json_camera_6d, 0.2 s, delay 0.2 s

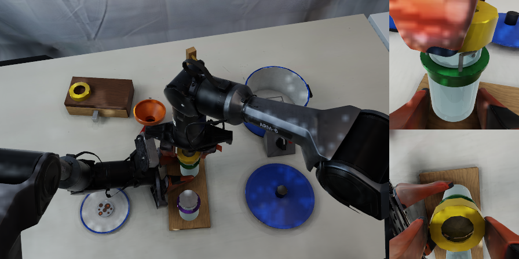R -12 42 719, -3 47 88, 100 6 0, 49. L -24 88 785, 91 -4 42, 26 83 -50, 41. Camera 743, 0 -52 -86
{"right": {"position": [-0.012, 0.042, 0.719], "rotation": [0.054, -0.880, 0.472, 0.998, 0.060, -0.002], "gripper": 0.049}, "left": {"position": [-0.024, 0.088, 0.785], "rotation": [0.329, -0.563, -0.758, 0.264, 0.825, -0.499], "gripper": 0.041}}

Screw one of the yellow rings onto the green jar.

{"right": {"position": [-0.009, 0.034, 0.708], "rotation": [-0.317, -0.858, 0.404, 0.948, -0.270, 0.170], "gripper": 0.038}, "left": {"position": [-0.024, 0.088, 0.785], "rotation": [0.330, -0.564, -0.758, 0.265, 0.825, -0.499], "gripper": 0.032}}
